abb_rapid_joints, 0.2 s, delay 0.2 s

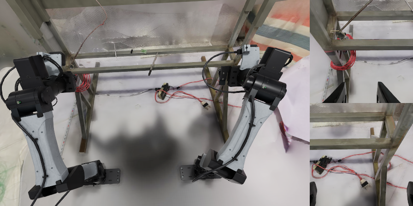R joints -31 76 113 -76 -25 -19, 285 -339 440, 82 0 -57, 0 -100 0, 98. L joints 10 73 111 -74 8 5, 292 281 437, 81 2 -59, 2 -100 0, 33. Camera -138 -32 927, 52 -1 -85, -4 -100 -2
T_ROB_R: MoveAbsJ [-30.8,76.0,113.0,-76.2,-24.8,-18.9], vmax, fine, tool0;
T_ROB_R: g_MoveTo 98.0;
T_ROB_L: MoveAbsJ [10.2,73.1,110.7,-74.3,7.5,5.3], vmax, fine, tool0;
T_ROB_L: g_MoveTo 33.4;

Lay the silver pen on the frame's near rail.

T_ROB_R: g_MoveTo 98.2;
T_ROB_L: MoveAbsJ [11.6,71.8,109.1,-73.8,9.2,6.5], vmax, fine, tool0;
T_ROB_L: g_MoveTo 34.3;
